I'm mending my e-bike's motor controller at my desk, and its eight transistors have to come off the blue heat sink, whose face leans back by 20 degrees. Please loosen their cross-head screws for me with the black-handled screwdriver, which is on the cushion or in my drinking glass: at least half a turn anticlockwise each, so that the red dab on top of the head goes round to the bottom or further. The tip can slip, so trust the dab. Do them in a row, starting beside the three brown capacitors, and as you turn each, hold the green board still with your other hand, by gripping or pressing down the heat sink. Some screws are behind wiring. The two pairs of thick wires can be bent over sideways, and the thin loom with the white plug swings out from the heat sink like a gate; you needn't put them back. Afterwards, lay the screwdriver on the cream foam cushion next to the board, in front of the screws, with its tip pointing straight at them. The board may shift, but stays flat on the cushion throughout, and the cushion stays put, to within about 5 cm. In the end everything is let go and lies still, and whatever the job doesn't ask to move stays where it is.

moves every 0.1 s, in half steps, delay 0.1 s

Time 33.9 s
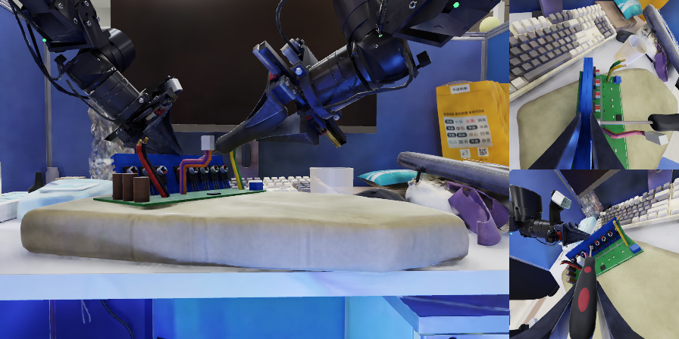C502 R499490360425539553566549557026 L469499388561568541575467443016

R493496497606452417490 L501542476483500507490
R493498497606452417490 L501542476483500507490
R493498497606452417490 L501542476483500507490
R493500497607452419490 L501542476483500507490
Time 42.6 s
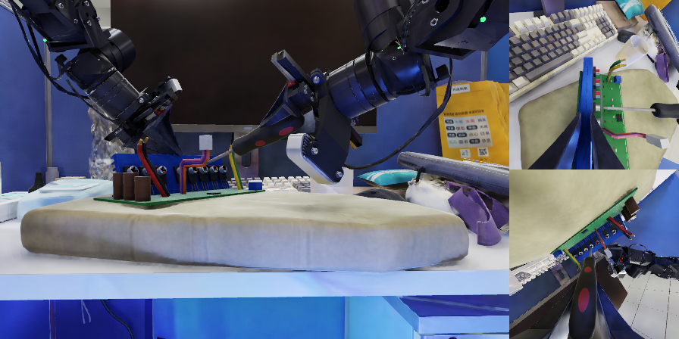C502 R506488363428533561433444451026 L469499389560569541576467444016

R499504498406540572490 L502538474484502506490
R501500502401544576490 L502538474484502506490
R503498505400546577490 L504538473484502506490
R504500507400546577490 L504538473484502506490
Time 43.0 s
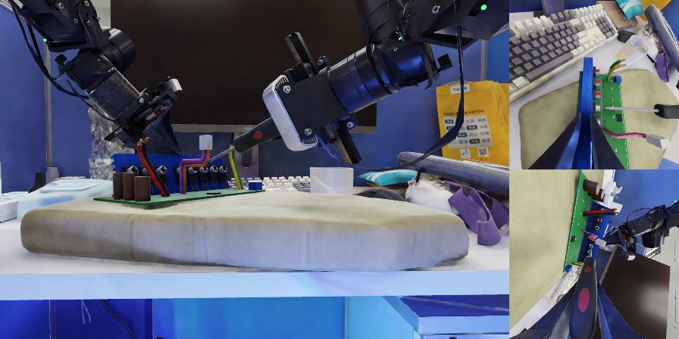C502 R506488363429536560459409507026 L469499389560569541576467444016

R506500506400546577490 L505538475484502506490
R506500506400546577490 L502538474484502506490
R502502503398544578490 L502538474484502506490
R502502503398544578490 L502538474484502506490
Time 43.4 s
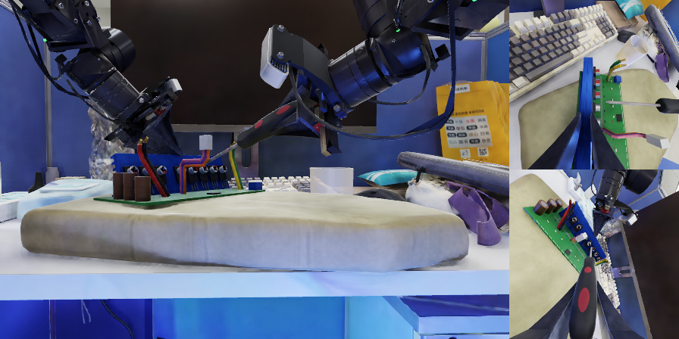C502 R507487365429539559512424564026 L469499389560569541576467444016

R502506503398544578490 L502538474484502506490
R502508503398544578490 L504538473484502506490
R502506503398544578490 L504538473484502506490
R503504505398544578490 L502538474484502506490
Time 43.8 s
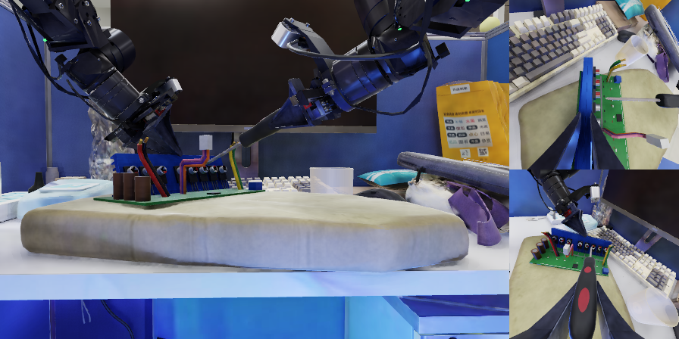C502 R508487366428540556557489581026 L469499389560569541576467444016

R503504505398544578490 L502538474484502506490
R502504503398542578490 L502538474484502506490
R502504503400542577490 L502538474484502506490
R503502505401544578490 L502538474484502506490
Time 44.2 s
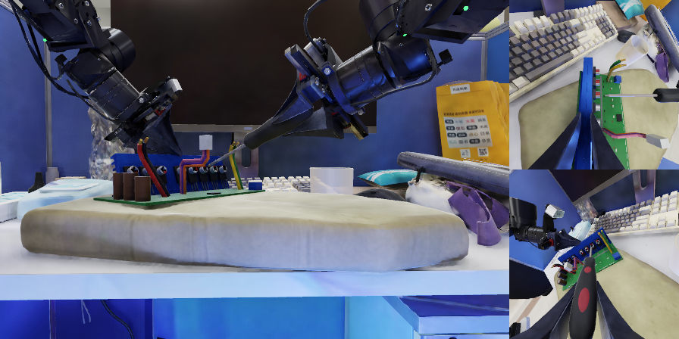C502 R509488368425539553563568538026 L469499389560569541576467444016

R501500504401544578490 L502538474484502506490
R499500503402544577490 L502538474484502506490
R499504498401544578490 L502538474484502506490
R501504497401544578490 L502538474484502506490
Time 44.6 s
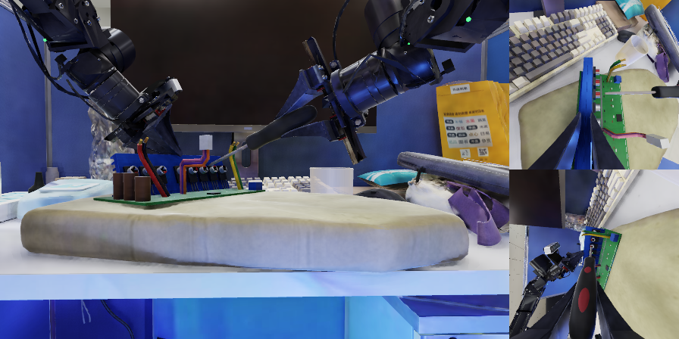C502 R509488368424536554530593481026 L469499389560569541576467444016

R496506501402544577490 L502538474484502506490
R491508504402544577490 L502538474484500506490
R493508504437528549490 L502538474484502506490
R497504502471512522490 L503538476484502506490
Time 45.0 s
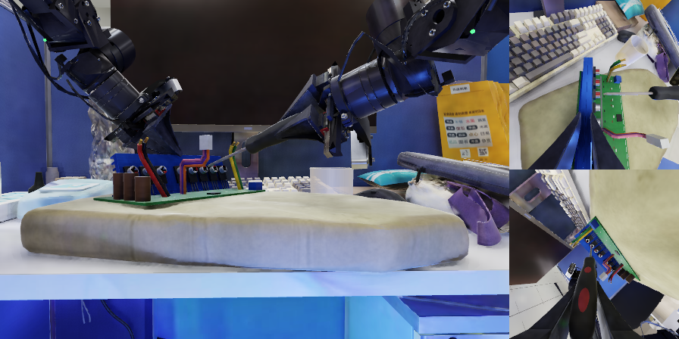C502 R509488369424533556479569430026 L469499389560569541576467444016

R501502502492504506490 L502538474484502506490
L502538474484500506490
L502538474484500506490
L502538474484502506490
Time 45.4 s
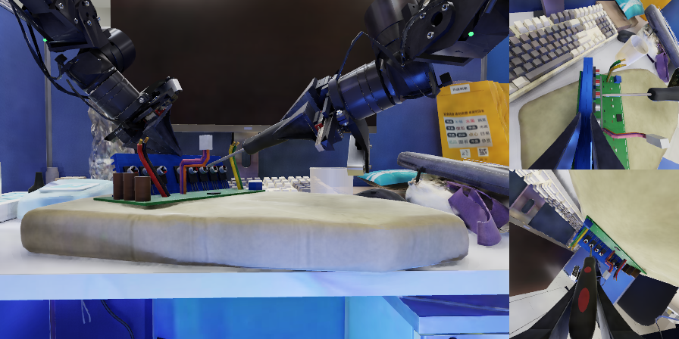C502 R508489369423532556473562426026 L469499389560569541576467444016

L503538476484502506490
L502538474484500506490
R500504500 L502538474484500506490
R499504503 L503538476484500506490
R491508511 L503538476484500506490
R483508518500498500490 L502538474484502506490
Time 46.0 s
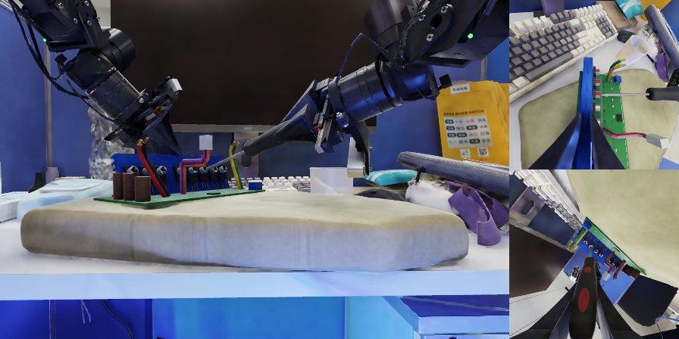C502 R508490369424533555472561426026 L469499389560569541576467444016

R486504514 L502538474484502506490
R488504508 L507538471484504506490
R489502502 L511538469484506506490
R491502501 L511538469484506506490
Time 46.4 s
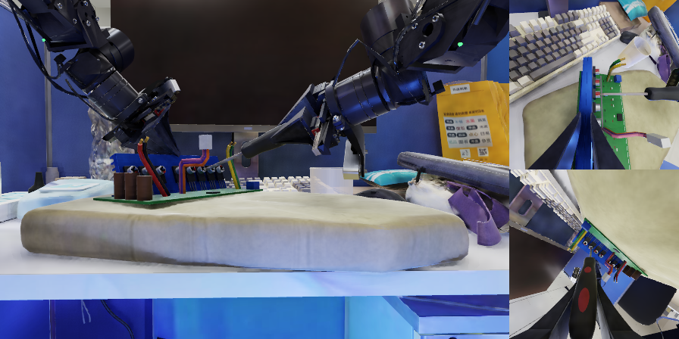C502 R508490371423533554473560425026 L468499389559569542577467446016

R491502501 L511538469484506506490
R491502501 L511538469484506506490
R491502501 L511538469484506506490
R491502501 L511538469484506506490
R501498494 L511538469484506506490
R510494486502504499490 L511538469484506506490
R508494487 L511538469486506504490
R501490494 L511538469486506504490
R497492502 L511538469483506504490
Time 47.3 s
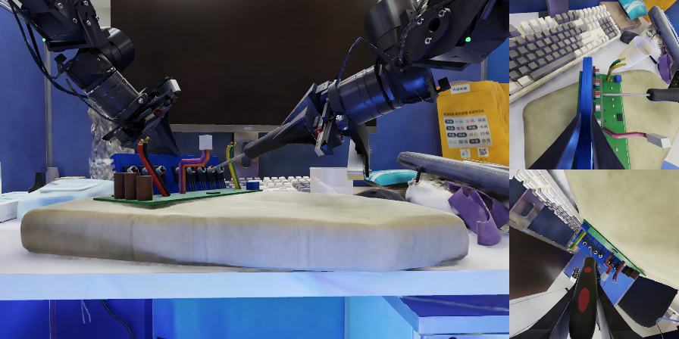C502 R508490370424533556472561425026 L468499389559569542577468446016

R493496504 L511538469483506504490
R495496503 L511538469483506504490
L511538469483506504490
L511538469483506504490
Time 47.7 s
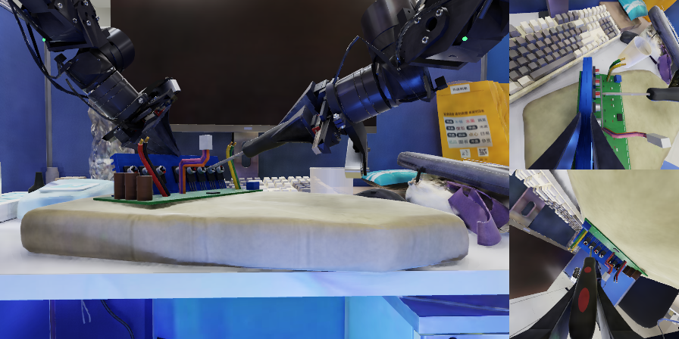C502 R508490370424533556472561426026 L468499389559569542577468445016

L511538469483506504490
L511538469483506504490
L511538469485506503490
L511538469485506503490
L511538469485506503490
L511538469483506504490
L511536469483506504490
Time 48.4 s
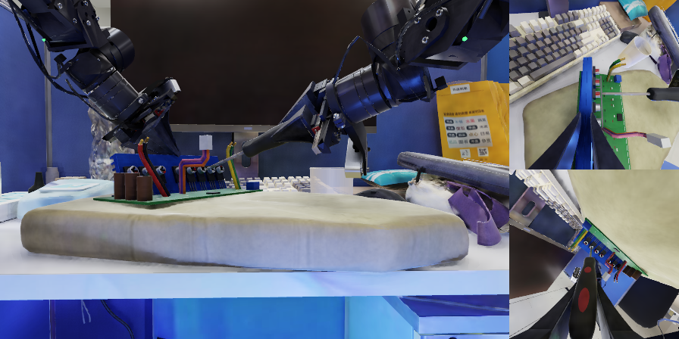C502 R508489370424533556472561426026 L468499389559569542577468445016

R497498499 L511538469483506504490
R496498501500498500490 L511538469483506504490
R488502508 L511538469483506504490
R481510515500496500490 L511538469483506504490
R485510510 L511538469485506503490
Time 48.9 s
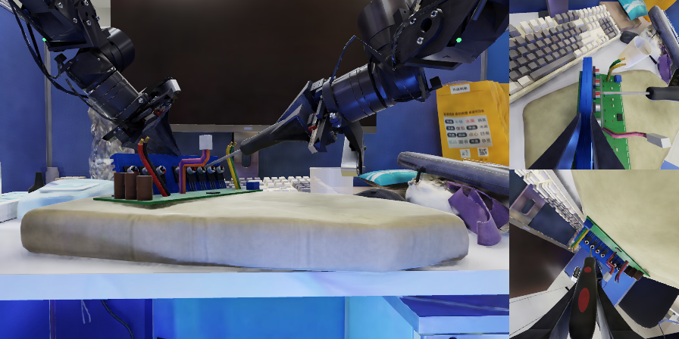C502 R507489371423532556472561426026 L468499389558569542578468446016

R491506504 L511538469486506504490
R491506501 L514538467486508504490
R490506499 L514536467485508503490
R490504499 L514536467483508504490
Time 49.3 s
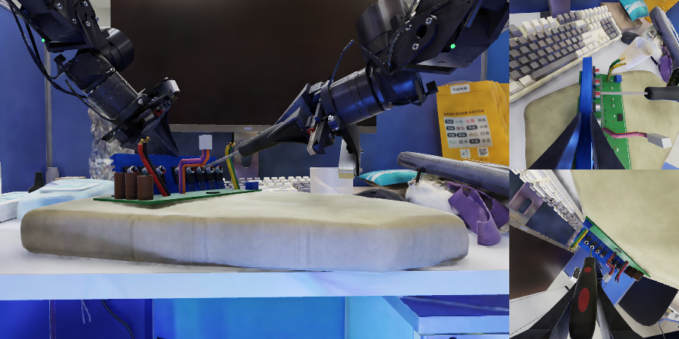C502 R506490372423532555473561426026 L468499390558569543578468446016

R490504499 L514536467483508504490
R490506499 L514536467483508504490
R490506499 L514536467486508504490
R490504499 L514536467486508504490
R502498492 L514536467486508504490
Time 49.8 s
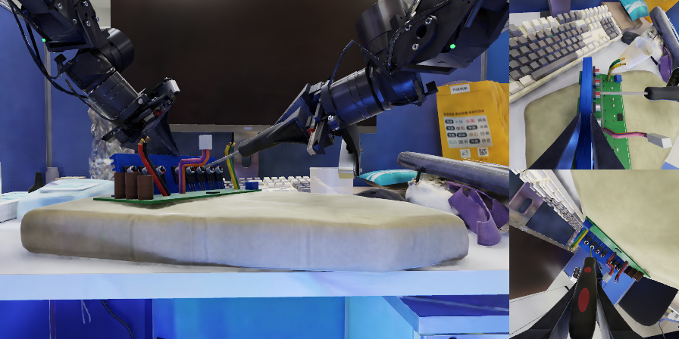C502 R506490372423532555473561426026 L467499390558569543578468446016

R513492484502504499490 L514536467485508503490
R513494484 L514536467485508503490
R507494493 L514536467483508504490
R503498498 L514538467483508504490
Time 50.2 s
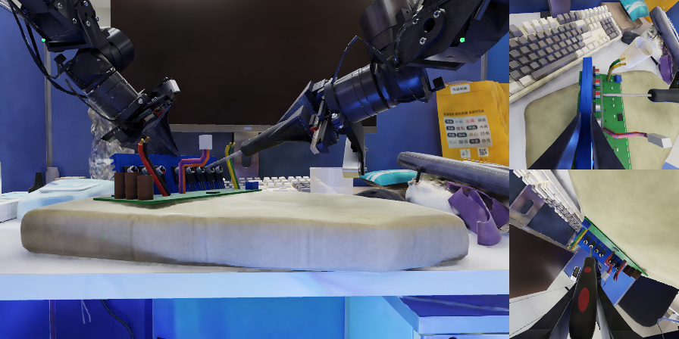C502 R507489370424532556472561426026 L468499390558569543578468446016

R502502496 L514538467485508503490
R499502498500498500490 L514538467485508503490
R497502502 L514536467485508503490
R497502502 L512536468485508503490
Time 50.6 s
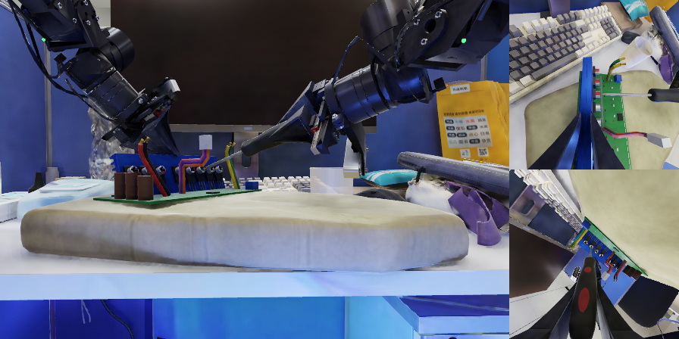C502 R507489370424532556472562426026 L468499390558569543578468446016

L514538467485508503490
L514538467485508503490
L512536468485508503490
L512536468483508504490
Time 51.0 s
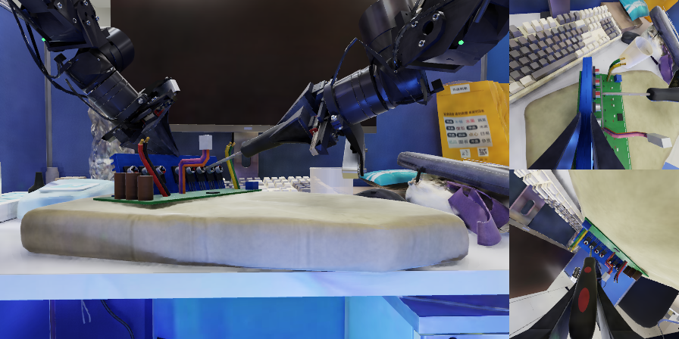C502 R507490371424532556472561426026 L468499390558569543578468446016

L512538468483508504490
L512538468485508503490
L512538468485508503490
L512536468485508503490
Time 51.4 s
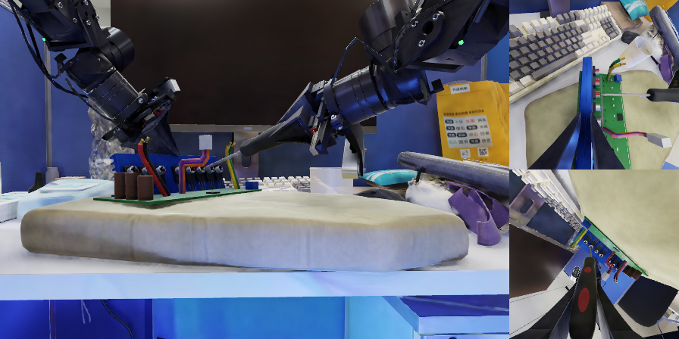C502 R507490371423532555472562426026 L468499390558569543578468446016

R491504508 L514538467485508503490
R483508518499498498490 L514538467485508503490
R489506512 L512536468485508503490
R496504505 L512536468485508503490
R498504501 L514538467485508503490
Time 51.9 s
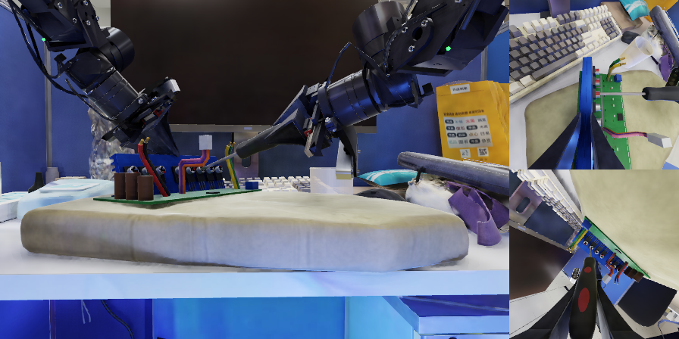C502 R505490373422532554474561426026 L468499390558569543578468446016

R498504501 L514538467485508503490
R498504501 L514536467483508504490
R498504501 L514536467483508504490
R498502501 L514538467483508504490
L514538467485508503490
L514538467485508503490
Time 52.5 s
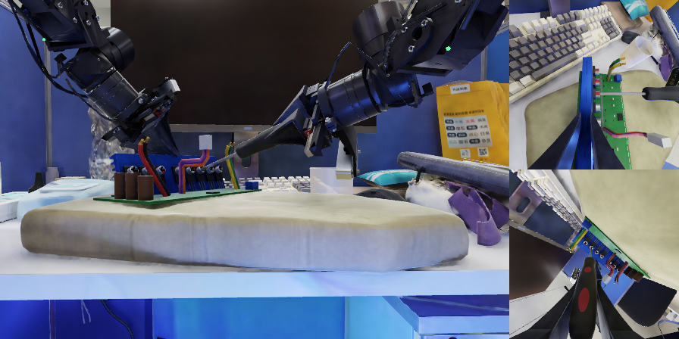C502 R505490373422532554474561426026 L468499390558569543578468446016

R498502501537484473490 L514536467485508503490
R497500502576466444490 L514536467485508503490
R497500502598456427490 L514536467485508503490
R497500502605454423490 L514536467485508503490
R497500502606452422490 L514538467485508503490
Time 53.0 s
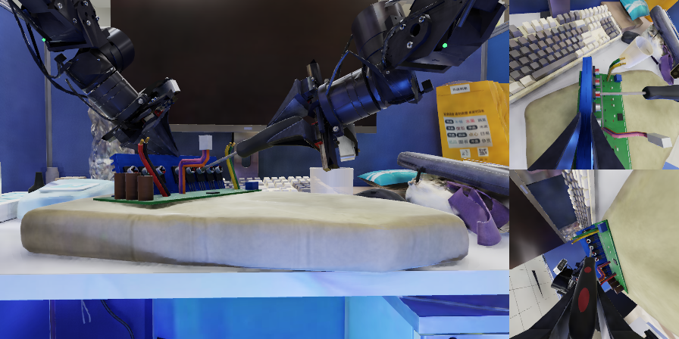C502 R505490373422534552518592466026 L467499390558569543578468446016

R497500502609452422490 L514536467485508503490
R497498502609452422490 L514536467483508504490
R497498502609452422490 L514536467483508504490
R497498502609452422490 L514536467483508504490
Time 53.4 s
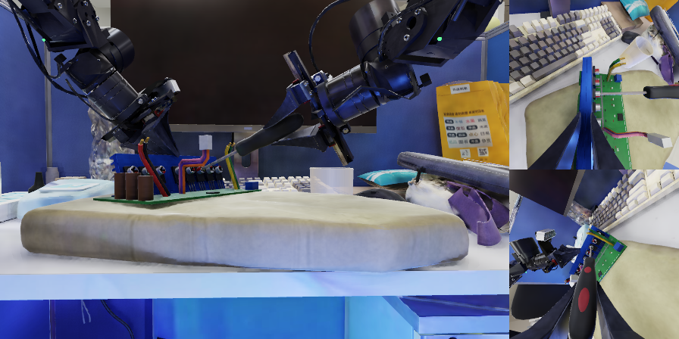C502 R506490373422537550555578528026 L467499390558569543578468446016

R496496501609454422490 L514536467485508503490
R494496499609454422490 L514536467485508503490
R494498499609452422490 L514536467485508503490
R496498501610452424490 L514536467485508503490
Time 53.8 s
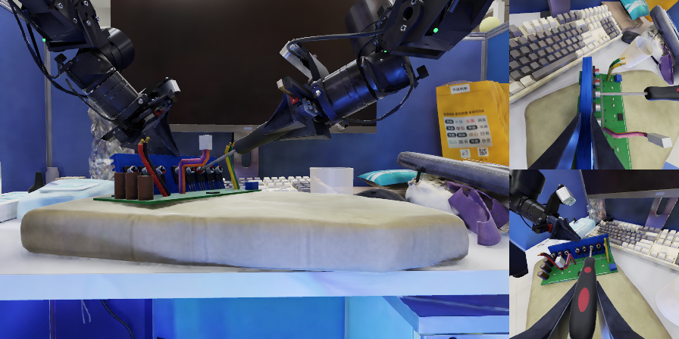C502 R505490373424540551557501582026 L467499390558569543578468446016

R494498499610452424490 L514536467485508503490
R494500499610452424490 L514536467485508503490
R494500499610450424490 L514536467485508503490
R496500501611450426490 L514536467485508503490
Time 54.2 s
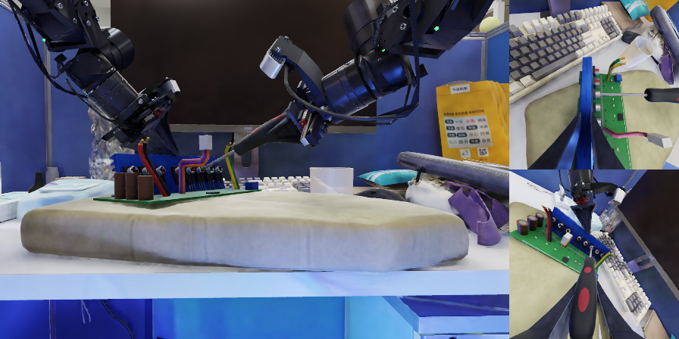C502 R505490373426540554520436575026 L467499390558569543578468446016

R496500498611450426490 L514536467485508503490
R498498497560474460490 L514536467485508503490
R501496494510496493490 L514536467485508503490
R514492486492504506490 L514536467485508503490
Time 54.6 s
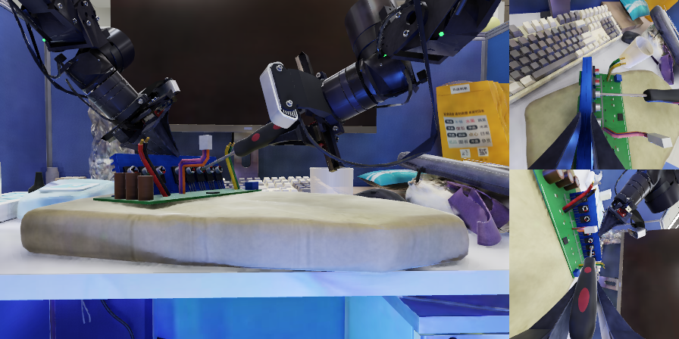C502 R506490373426538555479408534026 L467499390558569543578468446016

R528486477493504504490 L514536467485508503490
R522488483458516531490 L514536467485508503490
R511494495422532557490 L514538467484508501490
R506498501400542569490 L514536467484508501490
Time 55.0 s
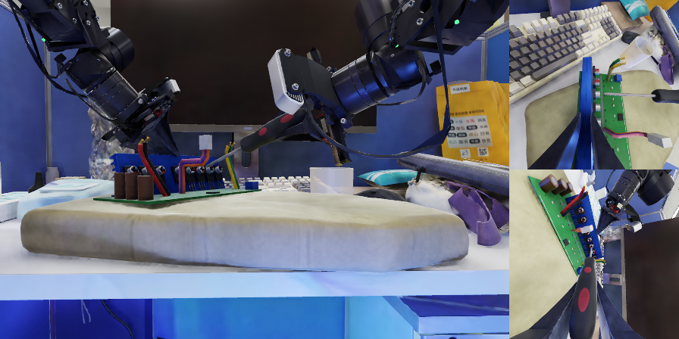C502 R508489371426538556491413548026 L467499390558569543578469446016

R508496504393544574490 L514536467485508503490
R512500507391546575490 L514536467485508503490
R510502508391546575490 L514536467482508502490
R509502506391546575490 L514538467482508502490
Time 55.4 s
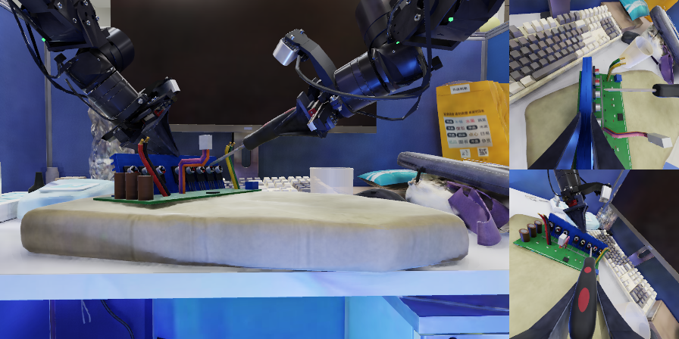C502 R509488373425540553541464584026 L467499390558569543578469446016

R509500506392546577490 L514538467484508501490
R510498508392546577490 L514538467485508503490
R510498508392544577490 L514536467485508503490
R510496508392544577490 L514538467484508501490
